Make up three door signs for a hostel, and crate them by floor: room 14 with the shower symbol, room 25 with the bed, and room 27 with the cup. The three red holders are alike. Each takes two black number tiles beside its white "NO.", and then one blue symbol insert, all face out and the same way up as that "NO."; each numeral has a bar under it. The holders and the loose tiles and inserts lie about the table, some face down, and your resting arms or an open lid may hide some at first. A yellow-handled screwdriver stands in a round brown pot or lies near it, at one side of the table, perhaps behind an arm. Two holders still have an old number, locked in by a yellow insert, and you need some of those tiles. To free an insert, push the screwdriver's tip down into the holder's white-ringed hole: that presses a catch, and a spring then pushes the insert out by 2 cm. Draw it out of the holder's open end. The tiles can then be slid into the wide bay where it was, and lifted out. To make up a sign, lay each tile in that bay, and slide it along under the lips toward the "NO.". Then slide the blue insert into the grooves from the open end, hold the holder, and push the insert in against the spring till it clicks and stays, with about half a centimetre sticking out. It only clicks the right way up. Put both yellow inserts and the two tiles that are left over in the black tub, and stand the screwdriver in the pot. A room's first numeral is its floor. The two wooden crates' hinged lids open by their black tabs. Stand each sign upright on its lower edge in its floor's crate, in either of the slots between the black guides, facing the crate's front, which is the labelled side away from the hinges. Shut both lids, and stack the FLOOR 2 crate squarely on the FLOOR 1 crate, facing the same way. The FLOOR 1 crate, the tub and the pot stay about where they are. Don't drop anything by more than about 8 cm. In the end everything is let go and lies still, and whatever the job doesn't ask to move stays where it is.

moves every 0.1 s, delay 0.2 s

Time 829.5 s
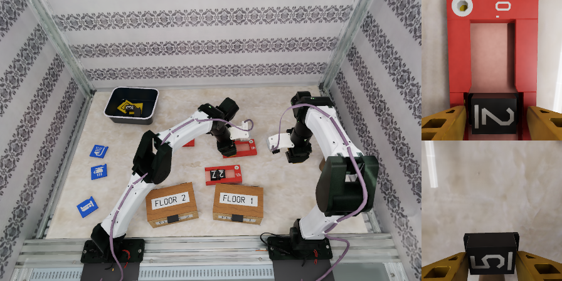C556 R567690357500600499488501599034 L516716381537593502510498400046

L498441513514502491500
L500441511515503491500
L491446512517503490500
L478459511517503492500
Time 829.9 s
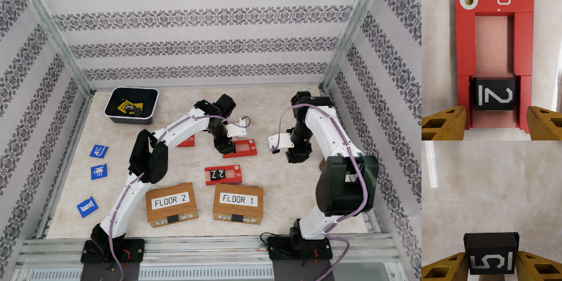C556 R567690357500600499488501599034 L514710382538593504510500401046

L465469509516503494500
L476469515516503493500
R495501503500502500500 L478469515516503494500
R489501506500503500500 L478470511515504495500
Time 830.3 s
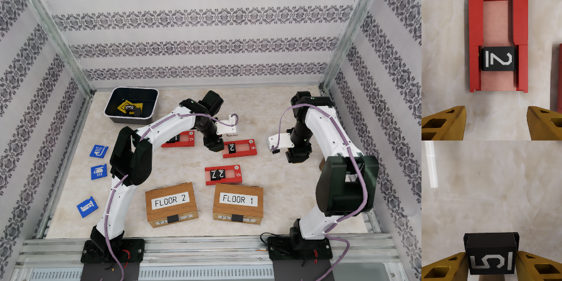C556 R567690357500600499488501599034 L501704382540591511510508401046

R485501509500504500500 L470474504513504497500
R484501510500503500500 L474475505511504498500
R479501515501503500500 L473474507511504498500
R473501518501503500500 L472476506510504498500
